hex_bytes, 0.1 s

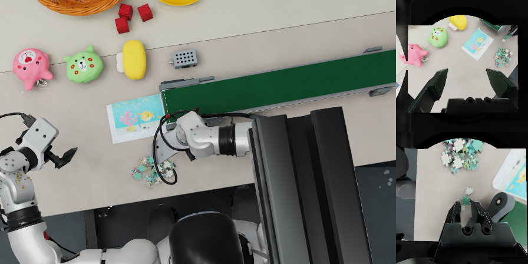R -28 1202 162, -3 100 -5, -51 3 86, 17. L -306 1085 157, 41 77 49, 77 -1 -64, 76. Camera 1240, 0 99 16, 100 0 0

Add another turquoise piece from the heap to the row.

6E779B7F67FE7E77FCD3C800800800800800800130
